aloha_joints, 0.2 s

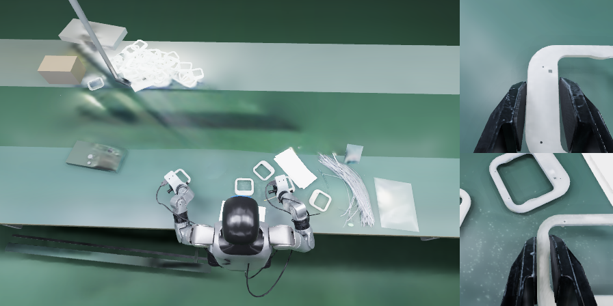R joints -6 -35 -10 -41 54 75 -10, 278 -170 46, 71 23 -66, 30 -95 -1, 9. L joints -13 29 27 -24 -78 62 76, 279 328 44, 54 54 -65, 71 -70 1, 24. Camera -145 32 1188, 46 2 -89, 2 -100 -1
[-0.224, 0.502, 0.468, -0.418, -1.370, 1.084, 1.333, 0.29, -0.103, -0.606, -0.171, -0.708, 0.951, 1.305, -0.180, 0.11]

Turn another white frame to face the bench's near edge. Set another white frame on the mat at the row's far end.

[-0.306, 0.497, 0.530, -0.252, -1.246, 0.964, 1.408, 0.00, -0.172, -0.455, -0.205, -0.717, 1.064, 1.447, -0.459, 0.00]
